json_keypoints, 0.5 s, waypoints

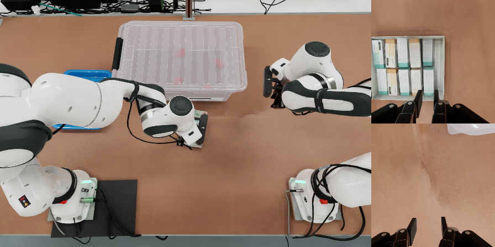R 347 -359 152, 0 0 -100, 99 -13 0, 42. L 213 43 76, 2 0 -100, -98 19 -2, 22. Camera -82 21 1040, 35 1 -94, 0 -100 -1
{"right": {"points": [346.7, -360.0, 272.4, 316.0, -355.4, 152.4, 377.3, -363.5, 152.4]}, "left": {"points": [209.8, 42.6, 195.5, 192.2, 46.4, 75.1, 233.0, 38.6, 76.1]}}

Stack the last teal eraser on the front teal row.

{"right": {"points": [346.7, -360.0, 272.4, 316.0, -355.4, 152.5, 377.1, -363.5, 152.4]}, "left": {"points": [247.6, 191.6, 213.8, 227.2, 196.8, 93.8, 267.2, 186.1, 93.7]}}
